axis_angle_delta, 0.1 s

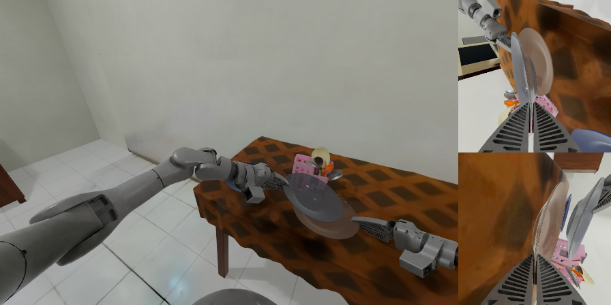R 344 -447 34, 76 54 -35, 15 39 91, 3. L 428 -191 136, 26 -85 -46, 19 51 -84, 5. Base. Camera -117 25 603, 86 0 -51, 0 -100 0

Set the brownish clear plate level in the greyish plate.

right position: 0.2 -0.1 0.3; rotation: -0.39 -0.92 -0.08 0.5; gripper: 0.0
left position: 0.0 0.0 0.0; rotation: 0.54 0.79 -0.30 0.1; gripper: 0.0
base: 0.0 0.0 0.0
